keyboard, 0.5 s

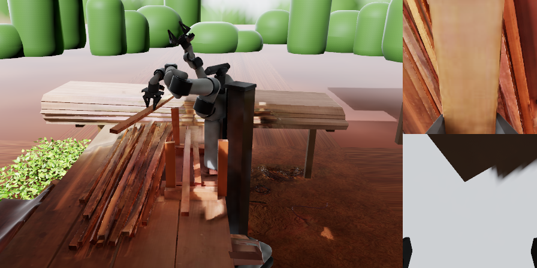R -154 123 2142, -54 -84 -8, 67 -48 57, 89. L -265 505 1793, -18 98 7, 94 19 -29, 34. Base. Camera 853, 0 34 94, 100 0 0

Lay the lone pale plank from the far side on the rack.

L> x34 B -15 -18 2.4
